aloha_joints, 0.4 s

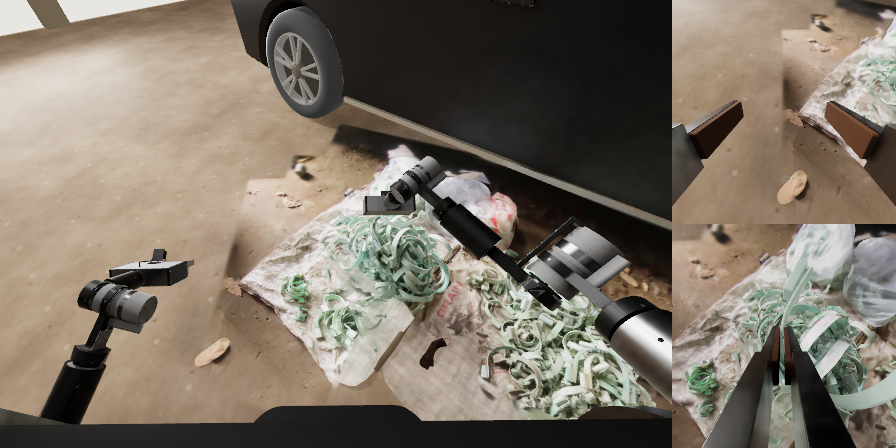R joints 159 -94 -142 -42 26 69 39, 815 -155 335, 57 -1 -82, -1 -100 0, 3. L joints -84 -86 107 -121 12 71 -18, 619 464 334, 72 0 -69, 1 -100 0, 74. Torso joints 184. Base. Camera 134 -1 1038, 67 0 -74, -1 -100 -1
[-1.472, -1.509, 1.864, -2.116, 0.208, 1.231, -0.311, 1.00, 2.775, -1.638, -2.486, -0.737, 0.448, 1.212, 0.675, 0.04, 0.184, 0.000, 0.000, 0.000]

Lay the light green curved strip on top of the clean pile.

[-1.472, -1.509, 1.864, -2.116, 0.208, 1.231, -0.311, 1.00, 2.767, -1.643, -2.491, -0.720, 0.433, 1.200, 0.701, 0.00, 0.184, 0.000, 0.000, 0.000]
